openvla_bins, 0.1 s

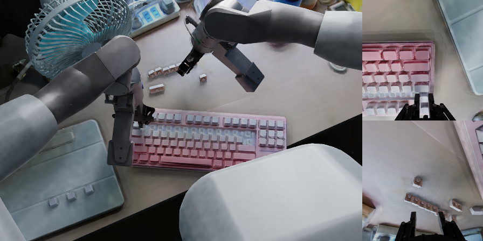R 15 -132 1048, -25 19 95, -60 74 -31, 38. L -102 6 1023, 1 38 93, -100 -7 3, 14. Camera 986, 0 -38 -93

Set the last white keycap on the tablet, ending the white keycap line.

128 128 128 128 128 128 134 127 129 128 128 128 129 12
